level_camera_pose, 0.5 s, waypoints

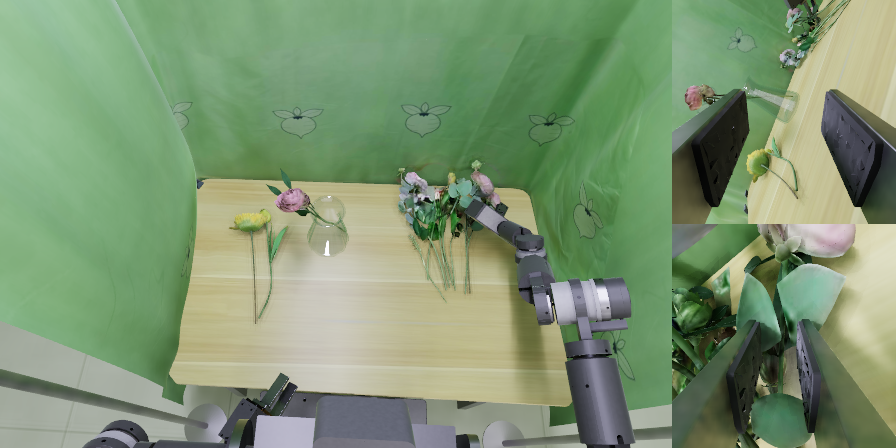R 418 1200 598, -4 80 60, 83 37 -43, 18. L -97 1121 140, 51 7 85, 34 90 -28, 39. Camera 1246, 1 90 43, 100 -1 0
R605800400496580560583537457018 L476780285551507585534590472039

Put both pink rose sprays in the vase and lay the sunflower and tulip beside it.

R605804402496580560583536457013
